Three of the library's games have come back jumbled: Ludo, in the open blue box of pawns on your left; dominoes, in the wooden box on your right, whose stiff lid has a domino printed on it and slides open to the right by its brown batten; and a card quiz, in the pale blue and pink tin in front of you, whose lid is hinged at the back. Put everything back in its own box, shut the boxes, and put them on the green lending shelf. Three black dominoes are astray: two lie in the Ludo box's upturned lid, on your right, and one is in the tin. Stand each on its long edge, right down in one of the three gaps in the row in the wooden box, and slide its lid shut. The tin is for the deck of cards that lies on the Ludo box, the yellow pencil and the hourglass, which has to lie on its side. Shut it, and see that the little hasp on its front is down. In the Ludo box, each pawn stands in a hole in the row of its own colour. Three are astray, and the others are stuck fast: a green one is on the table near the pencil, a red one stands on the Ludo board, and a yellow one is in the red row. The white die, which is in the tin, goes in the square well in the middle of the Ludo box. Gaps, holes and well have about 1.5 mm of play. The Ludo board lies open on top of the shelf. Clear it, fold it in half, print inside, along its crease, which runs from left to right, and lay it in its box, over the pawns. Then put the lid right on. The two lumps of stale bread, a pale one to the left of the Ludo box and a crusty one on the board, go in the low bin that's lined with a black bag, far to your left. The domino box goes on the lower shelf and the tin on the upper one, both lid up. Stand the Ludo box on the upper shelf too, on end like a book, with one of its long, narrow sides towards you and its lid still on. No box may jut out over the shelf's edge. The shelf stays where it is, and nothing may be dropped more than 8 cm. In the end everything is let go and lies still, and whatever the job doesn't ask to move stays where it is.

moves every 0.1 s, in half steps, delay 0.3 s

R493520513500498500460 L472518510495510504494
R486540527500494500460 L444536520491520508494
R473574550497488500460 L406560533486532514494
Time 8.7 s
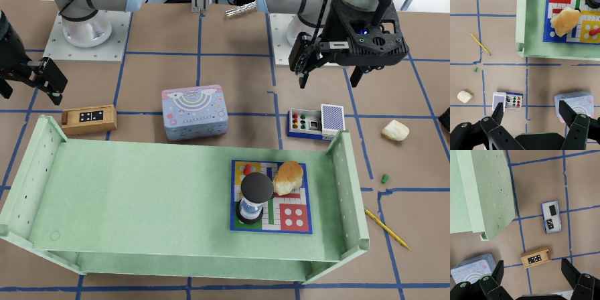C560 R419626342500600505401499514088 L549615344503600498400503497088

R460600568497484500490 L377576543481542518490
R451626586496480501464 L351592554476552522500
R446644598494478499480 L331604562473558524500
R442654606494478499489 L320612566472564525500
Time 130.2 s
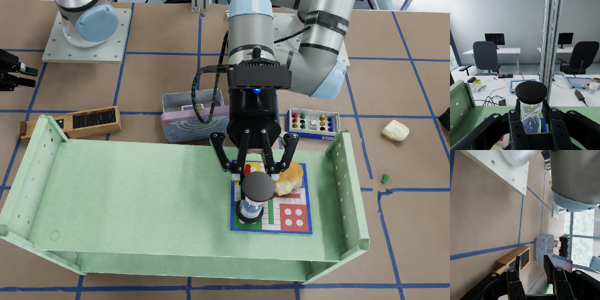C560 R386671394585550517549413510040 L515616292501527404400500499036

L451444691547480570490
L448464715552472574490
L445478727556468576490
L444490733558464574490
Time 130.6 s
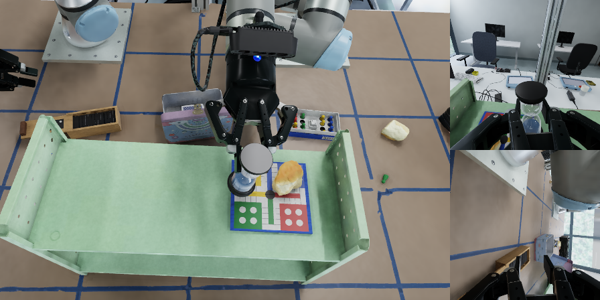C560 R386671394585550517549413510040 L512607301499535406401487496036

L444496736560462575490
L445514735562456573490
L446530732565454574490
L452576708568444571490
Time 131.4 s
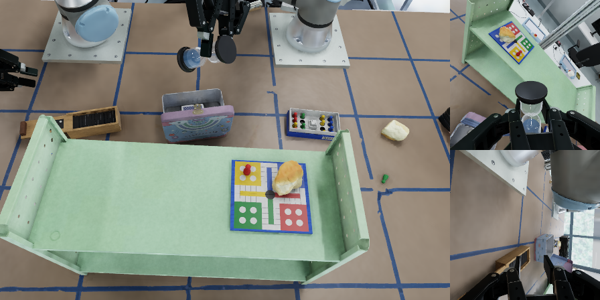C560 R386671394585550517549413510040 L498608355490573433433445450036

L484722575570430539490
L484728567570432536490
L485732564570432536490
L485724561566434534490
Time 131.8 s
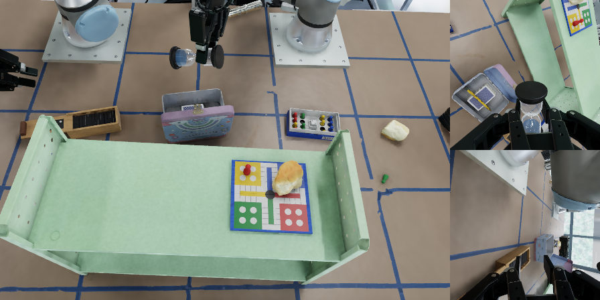C560 R386671394585550517549413510040 L495629370487588454464453420036

L485716558565436532490
L488682548554446528490
L490654542546454525490
L493604526531468516490
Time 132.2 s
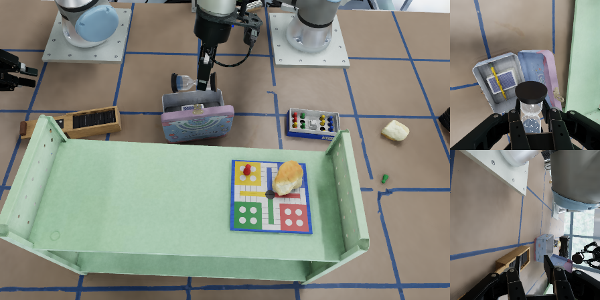C560 R386671394585550517549413510040 L493657378483596477494476403036

L497566515519480511490
L498536507511488507490
L500518503505494503490
L500508500
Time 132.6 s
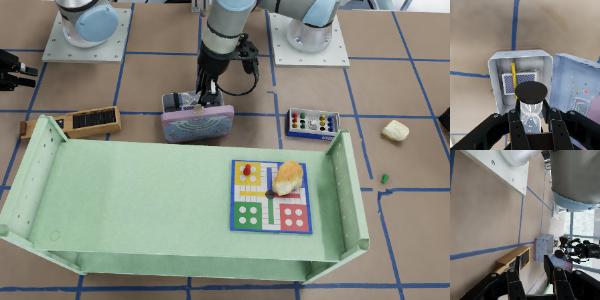C560 R386671394585550517549413510040 L491676383476597493515496401036

hold
hold
hold
hold
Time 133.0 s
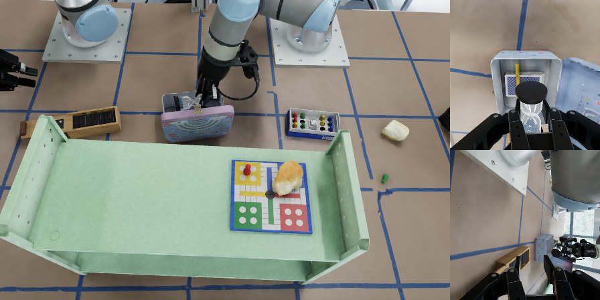C560 R386671394585550517549413510040 L491679384475597495519500402036

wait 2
L499520498
L500542497
L500568497
L500588500
L500588500
L500582500
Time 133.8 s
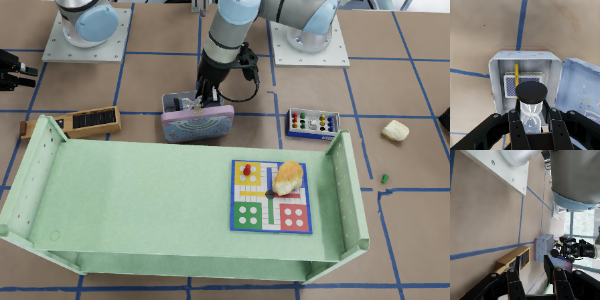C560 R386671394585550517549413510040 L491682384474597495519500402036

L501560502
L501538502
L501522502500500500517
L501510502500500500517
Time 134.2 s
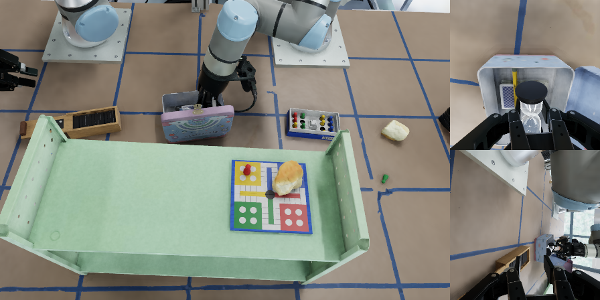C560 R386671394585550517549413510040 L491692383474597495519500402036

L500504500500500500517
L500502500500500500517
L500502500500500500517
hold
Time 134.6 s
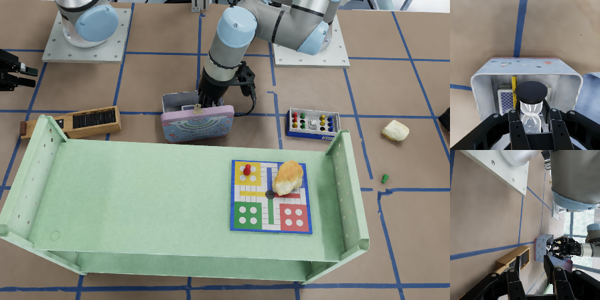C560 R386671394585550517549413510040 L491695384474597495519500402036

hold
hold
hold
hold
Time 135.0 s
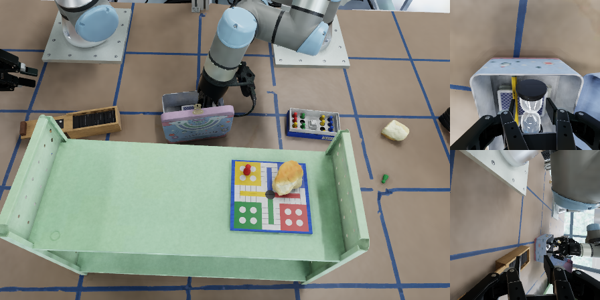C560 R386671394585550517549413510040 L491695384474597495519500402052

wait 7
R513498497506512511486 L500470500
R527498491512526524486 L500442500
R549494481522548544486 L499396498500500500460
R568492473529564561490 L499360498499500498460
R586490466538582575500 L501326494500500497460
R598490462543594581500 L502300493
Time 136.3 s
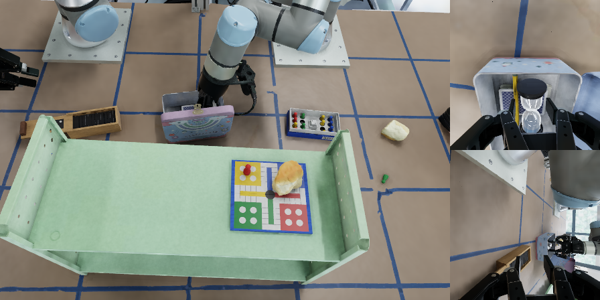C560 R387671394583553515553415506034 L491693384475597495519500402053

R607488460547604580500 L521312452501500494460
R609486460545608574500 L538330413501500494473
R592486467535592559500 L536380417501500494487
R598484465536602551500 L546422391501500494488
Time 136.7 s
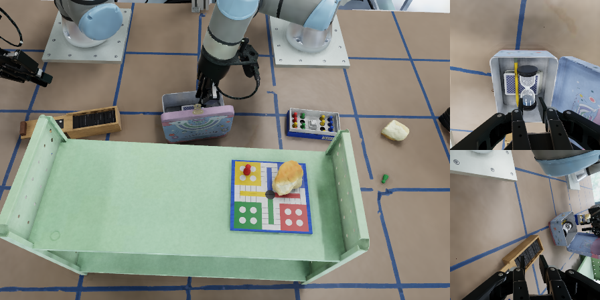C560 R396670390567574502572435475026 L491674383475597496519500402021

R580486471526584538500 L536456417499500496494
R589484470526594535500 L544478395
R572488475520576525500 L534490418
R586492476521590519500 L533494417
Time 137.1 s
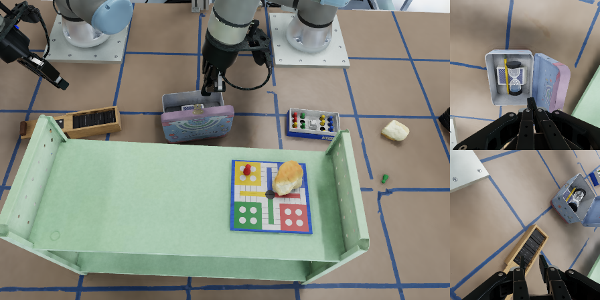C560 R406669386545589495570461440026 L496658373478597496519500402001

R599496479523604515500 L533498420500500497500
R614506488521622506500 L525498439
R624516495520636499500 L517500458
R634528507514646486500 L510500474
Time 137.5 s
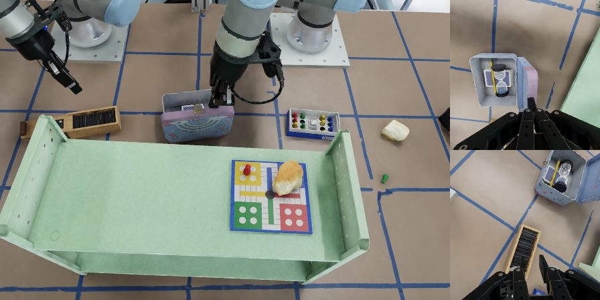C560 R416668383531594490548476416026 L500656362479598496519500402001

R640540518508654475500 L504500486
R647548525498660463500 L502500493
R653554533489664452500
R655558536478666441500
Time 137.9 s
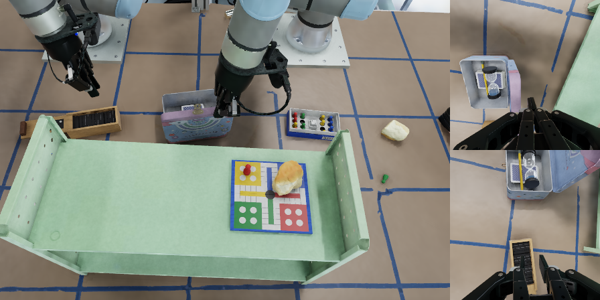C560 R428669382524596485506483402026 L503656357480598496519500402001

R659558541467668431500
R658556542458664426500
R655554545449662421500
R642546545448648423500
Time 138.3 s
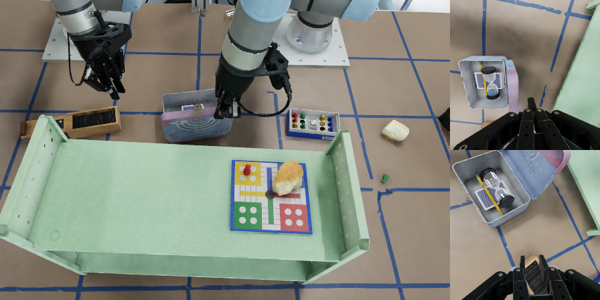C560 R441673383522593472457483411026 L503656356480598496519500402001

R629536548448634426500
R605524544456608436500
R581514543462584446500
R557506536472558459500
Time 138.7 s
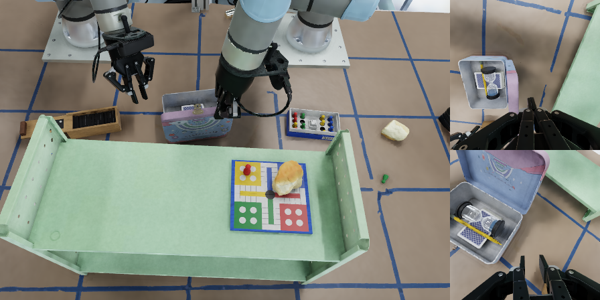C560 R453680384518586452421484441026 L503656356480598496519500402001

R535502528482536471500
R518500516489518483500
R508500509495508491500
R504500505497504497500
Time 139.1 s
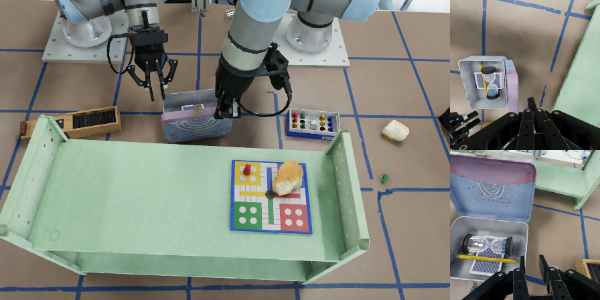C560 R463682388514574434403495475026 L503656356480598496519500402001

hold
hold
hold
hold
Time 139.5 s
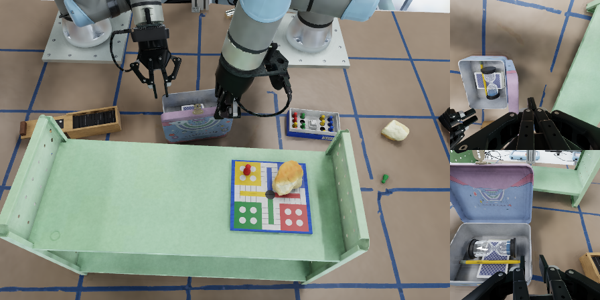C560 R465682390514571431402500481026 L503656356480598496519500402001

hold
hold
R503520482500504500500 L496516498500502500500
R505540465500506500500 L495532497500504500500
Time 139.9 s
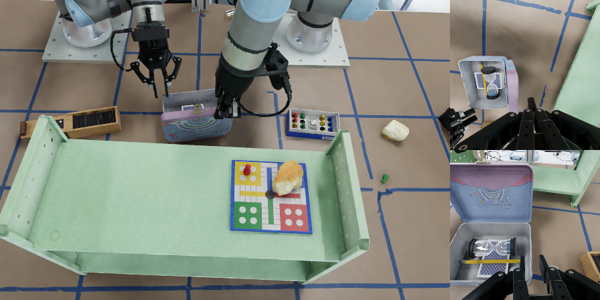C560 R465682390513571430402500481026 L503656356480598496519500402001

R507552451500506500500 L492546493500506500500
R507560442502506499500 L492558493500508500500
R507560442 L493548495501506502500
R509560444 L495534497
R507544458 L497522500
R503530472 L499512498
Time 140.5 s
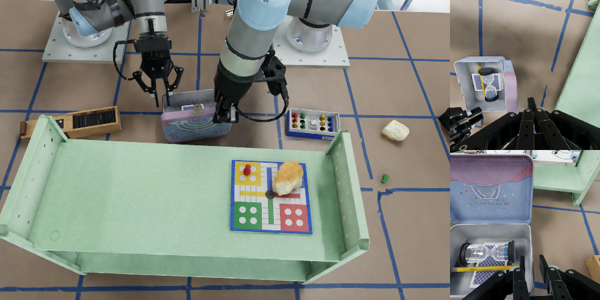C560 R466687385512571430401500483026 L502660355480598496517499402001

R502516483500500500474 L500508500
R501508492500500500474 L502506499
R500504497500500500474 L502504499
hold
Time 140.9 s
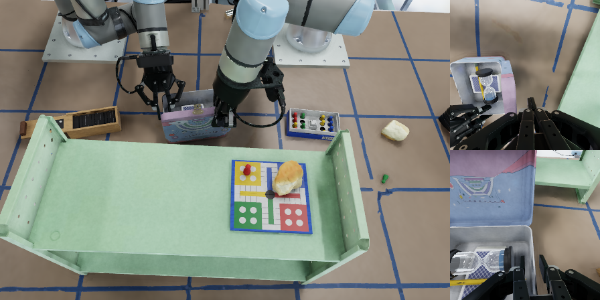C560 R466693379511571431401500484026 L501663355479598496516500401001

R500502500500500500490
hold
hold
hold
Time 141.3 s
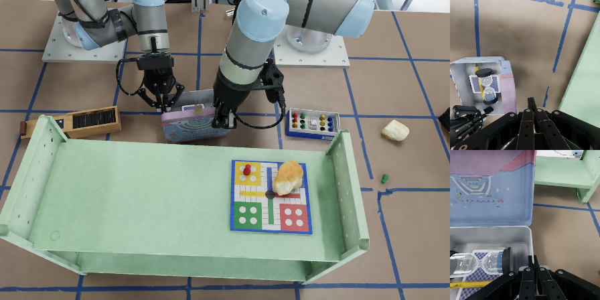C560 R467694379511571431401500484004 L502664355479598497516500401001

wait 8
L496490521
L491482540
L489480566
L487480583
L486486594
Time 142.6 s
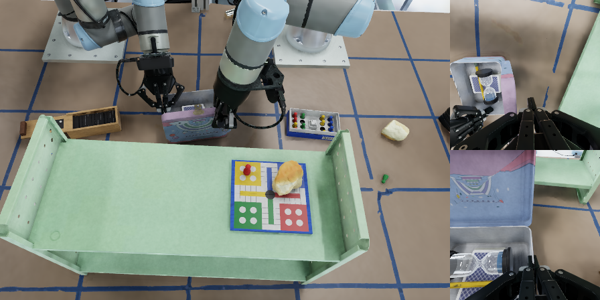C560 R467694378511571430401500484004 L501663355479598497516500401001

L484492601
L483504603
L485512605
L486520597
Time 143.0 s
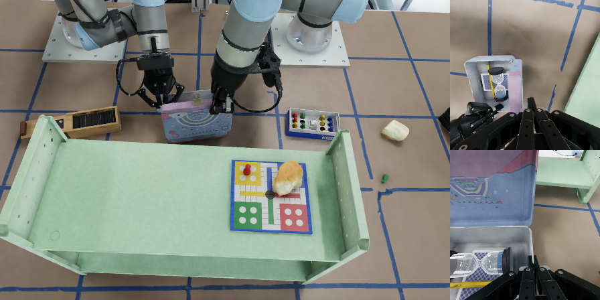C560 R467694378511571430401500484004 L500661364479598496516500401001

L486524588
L492522563
L496516542
L497510525
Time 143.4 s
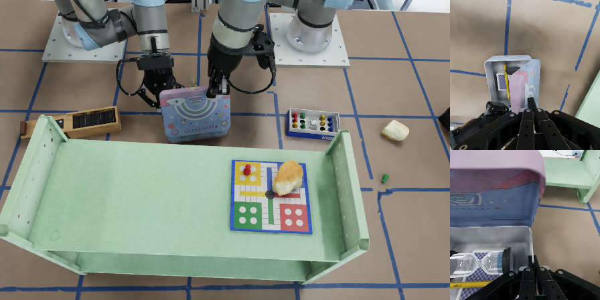C560 R467694378511571430401500484004 L498661376479598497516500401001

L500506513
L501504507
L500504503
hold
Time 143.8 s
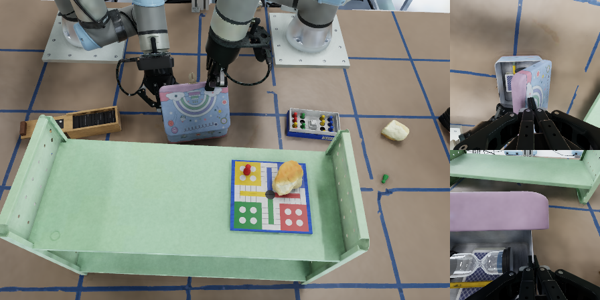C560 R467694378511571430401500484004 L497663382479598497516500401001

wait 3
L506472501
L513446503
L559434509
L605428515
R499478498 L652446519499502498540
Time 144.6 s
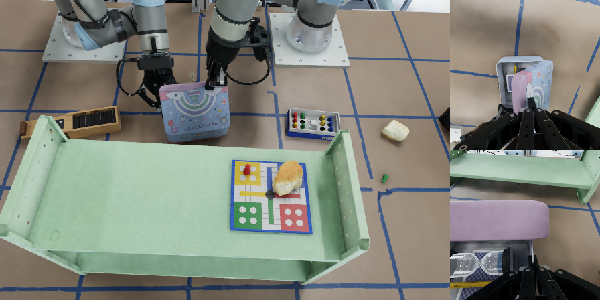C560 R467694378511571430401500484004 L497663383479598497516500401001

R497454497 L687466524500504497540
R494412477500502500497 L704496517499512496540
R493376457499504498497 L714520510499520493540
R488344435499506498497 L717540502498526491540
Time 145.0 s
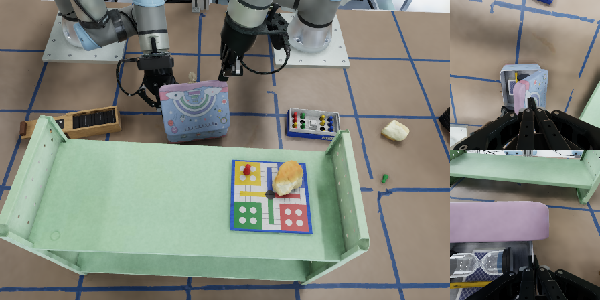C560 R467693378511571431401500484004 L508656384479598497516500401001

R487322420499508498497 L718552496498532488540
R484306410500508500497 L720558492498534488540
R483298406500510500497 L719560490498534488540
R482292404500510500497 L720562489498534488534
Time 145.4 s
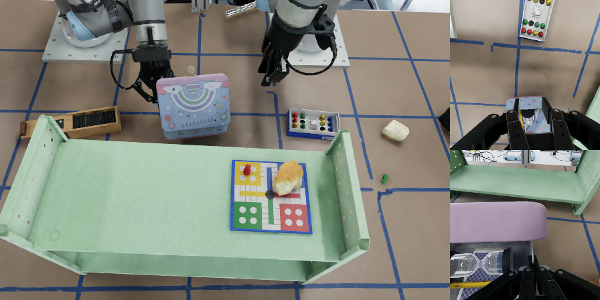C560 R466681374510571430401500485004 L533657385482598498509499400041

R480290403500510500497 L720562489498534488522
R480288403498508501497 L720564489498534488507
R480288403498508501497 L721564491498534488500
R480292395497508500497 L721564491498536488500
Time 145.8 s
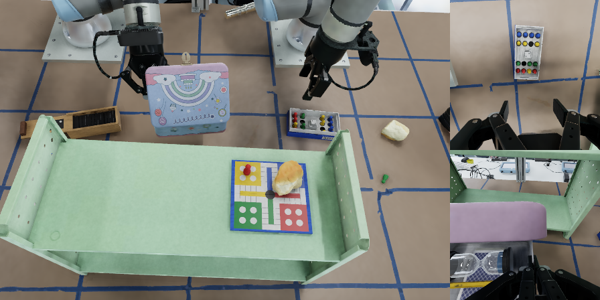C560 R464658362508571430401500489004 L560664383487599499495498400077

R480298390499510498497 L723564489498536488500
R475328364499510498497 L722564488498536488500
R471358341500510500497 L722564488498534488500
R468410317500510500497 L707560489500532490500
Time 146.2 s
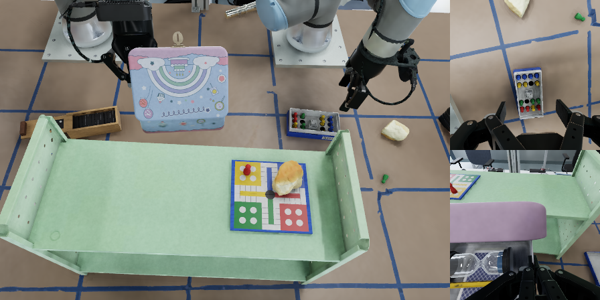C560 R462634349505571430400500493004 L586672382491600500480498402081

R466454299500510500497 L696554488500530490500
R465488294500510500497 L670548491500526490500
R465512294500510500497 L649542493498522491500
R472536335500508500497 L606530494498516494500
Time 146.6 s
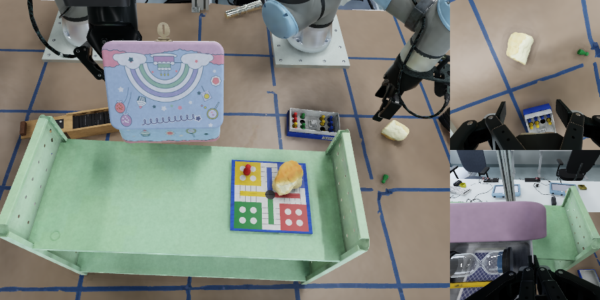C560 R459616331502571429400500497004 L612680380496600500466499406081

R479554375 L569518496499510496500
R487556423 L539508497500506497500
R493554457 L520504499
R498538478 L512500498
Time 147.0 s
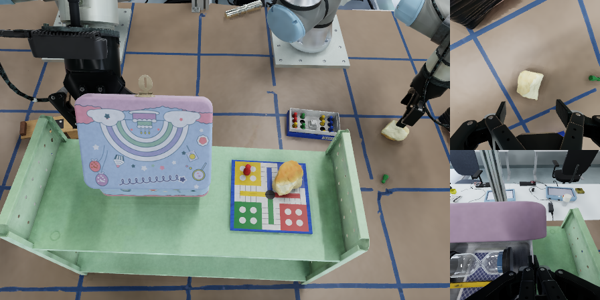C560 R455617307499571430400500501004 L630685379499600500457500410081

R500522490 L507500499
R500514497500500500521 L504498499
R500506500500500500521
R498502501500500500521
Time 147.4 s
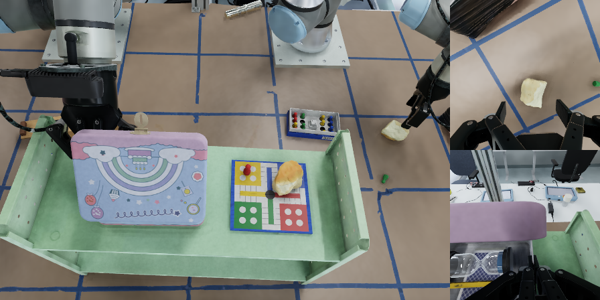C560 R454623300499571429400500502004 L633686379500600500456500410081

R500502503500500500521
R500502503500500500507
hold
hold
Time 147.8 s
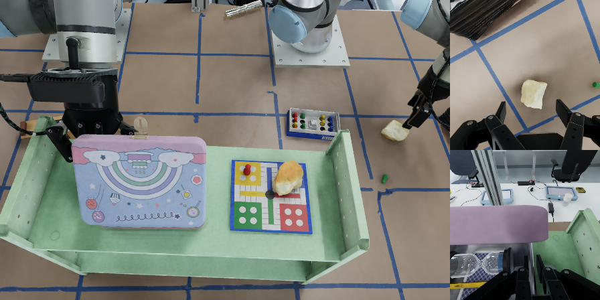C560 R454624299499571429400500502021 L634686379500600500455500411081

hold
hold
hold
hold
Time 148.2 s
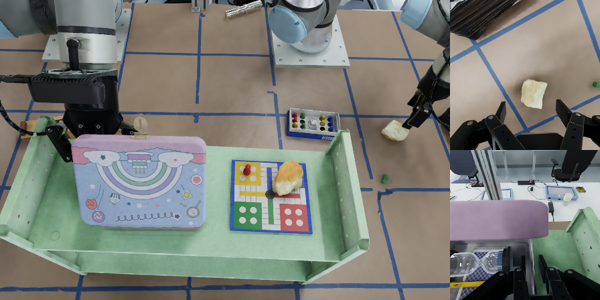C560 R454624300499571429400500502025 L634686379500600500455500410081

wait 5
R501480520
R500460538
R500434567
R501414587
R500380582510500500484
R499350572517500499484
R508322542530500499484
R517302517540500499490
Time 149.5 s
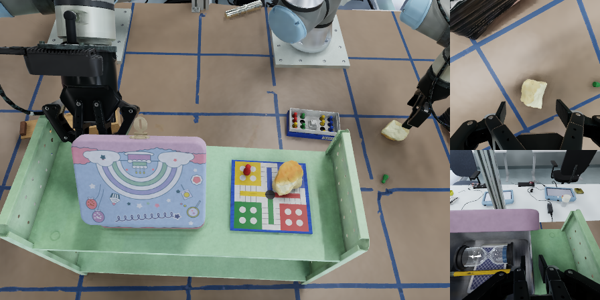C560 R454617306499571429400500502025 L634686379500600500455500410081

R554334469546500499500
R589374428551500500500
R613444404551500500500
R624502389548500499500
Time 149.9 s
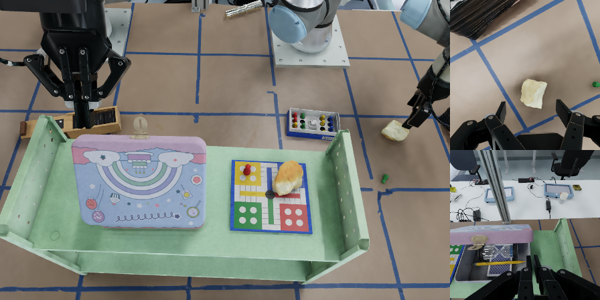C560 R455597311499578437400500502008 L634686379500600500455500410081

R601546434538500500500
R575572481526500500500
R547584529516500500500
R527586558508500501500
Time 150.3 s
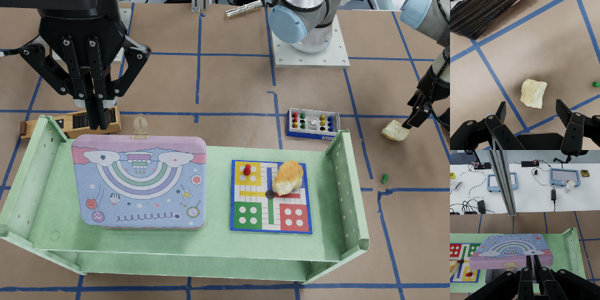C560 R467586301499589454400500502008 L634686379500600500455500410081

R514592571
R508590576
R503590567
R501590558
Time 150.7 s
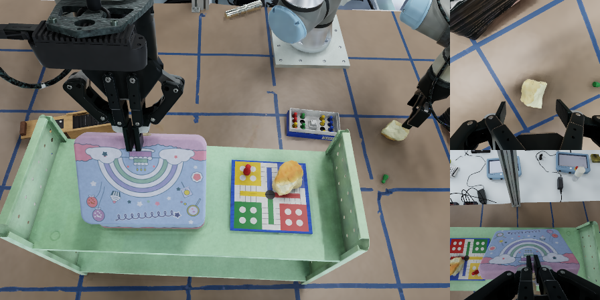C560 R474595302499592462400500502008 L634686379500600500455500410081

R500568541
R500546526
R500526516
R501514507
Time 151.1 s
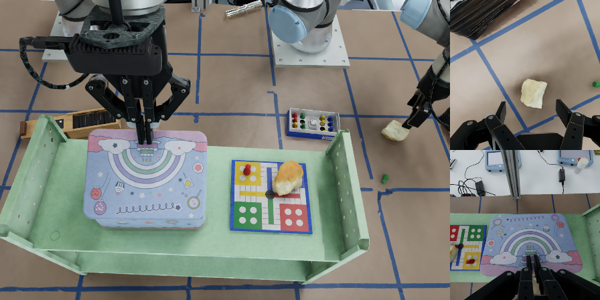C560 R475606310499593462400500502008 L634686379500600500455500410081

R500508503
R498504501
hold
hold
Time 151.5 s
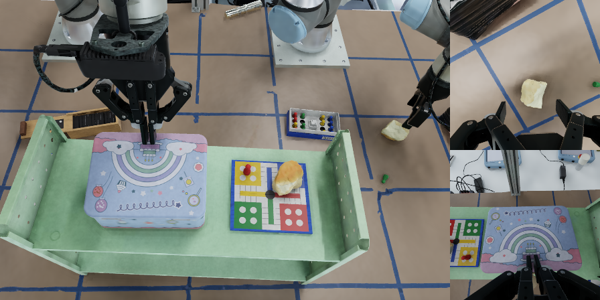C560 R475610312499593462400500502008 L634686379500600500455500410081

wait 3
R500510500
R500522503
R500524503
R501526504
R501520504
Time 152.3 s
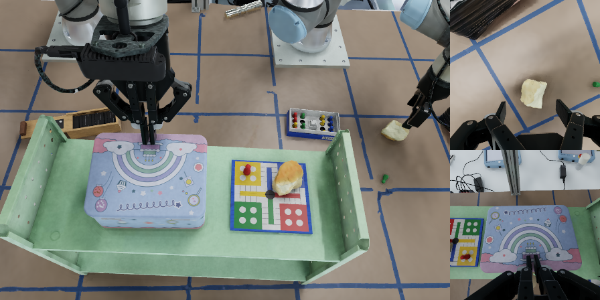C560 R475611312499593462400500502008 L634686379500600500455500410081

R503518503
R501512502
R501508502
R501504502
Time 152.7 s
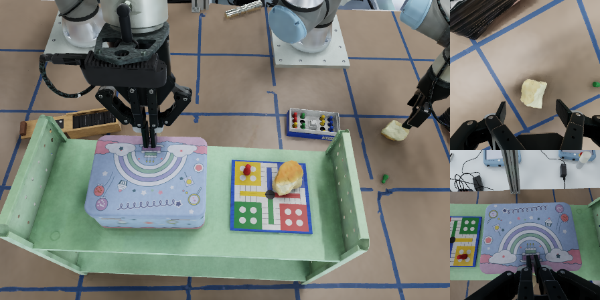C560 R475614313499593463400500502008 L634686379500600500455500410081

hold
hold
hold
R503488513490498500500
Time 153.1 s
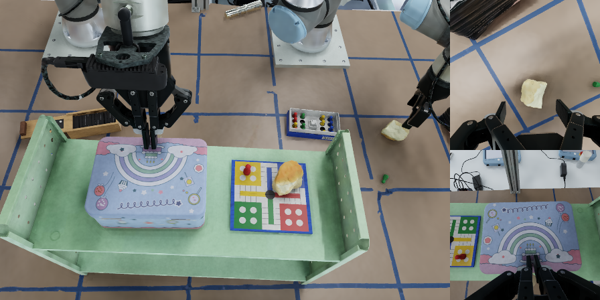C560 R475615313499593462400500502008 L634686379500600500455500410081

R503476526480498501500
R503478554456500500500
R502486578436500500500
R501518568433500500500
R499546552440500499500
R498562530456500500500
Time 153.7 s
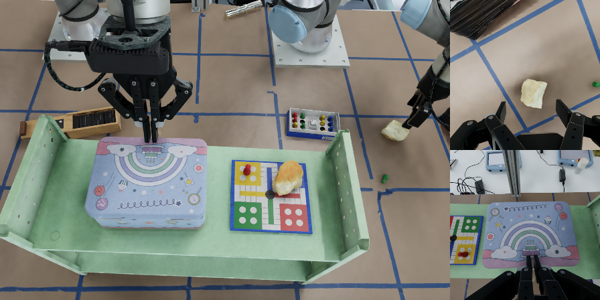C560 R475613316499589455400500501008 L634686379500600500455500410081

R499570514469500500500
R498564504482500499500
R499558498490500500500
R500548490
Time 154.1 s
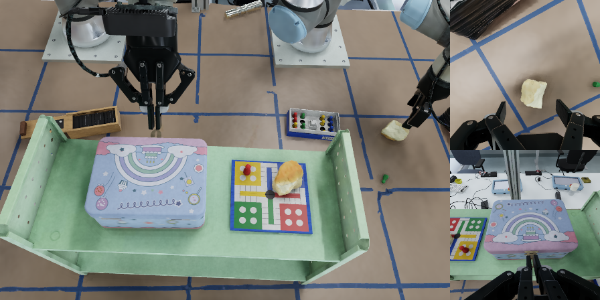C560 R475617322499575434400500501008 L634686379500600500455500410081

R499538486
R499526480
R500516474
R499510480
